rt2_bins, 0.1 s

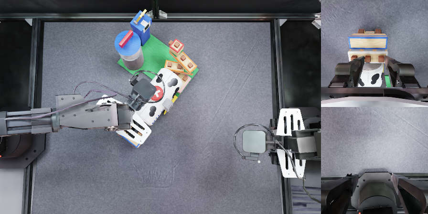R -9 -303 193, 1 0 -100, 100 -1 1, 52. L 42 87 137, -1 -3 -100, 60 80 -3, 45. Camera 2 -9 844, 12 0 -99, 0 -100 0

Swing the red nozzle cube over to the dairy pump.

0 130 129 137 129 128 130 0 127 128 129 128 128 128 255
